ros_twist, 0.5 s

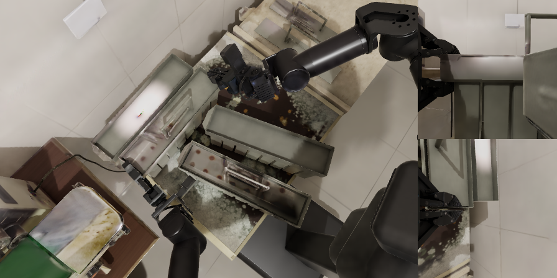R 629 -194 190, 75 -5 -66, -6 -100 0, 4. L 645 237 169, 99 -13 0, 0 0 -100, 42. Camera 341 192 1065, 16 -21 -96, -79 -62 0

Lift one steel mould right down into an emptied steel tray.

right_twist: {linear: {x: 0.006, y: 0.004, z: 0.030}, angular: {x: 0.01, y: -0.04, z: 0.00}}
right_gripper: {position: 0.000}
left_twist: {linear: {x: 0.003, y: 0.000, z: 0.036}, angular: {x: -0.01, y: -0.08, z: 0.00}}
left_gripper: {position: 0.000}
